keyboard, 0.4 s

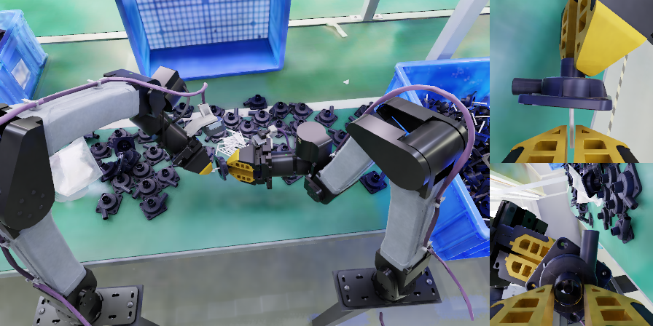R -28 591 383, -100 8 1, 7 98 -19, 17. L -84 582 371, 62 75 -22, 38 -53 -76, 1. Camera 719, 0 84 55, 100 0 0

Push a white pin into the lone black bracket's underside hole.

R> x17 L> f1 w1 x1
